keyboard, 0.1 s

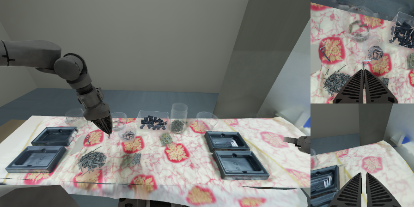R 569 422 362, 25 66 71, 95 -1 -32, 12. L -225 450 443, 15 99 9, 98 -16 14, 3. Base. Camera 557, 0 54 84, 100 0 0

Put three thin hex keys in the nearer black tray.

R> d8 s4 e1 L> d27 r5 s6 i1 e2 x3
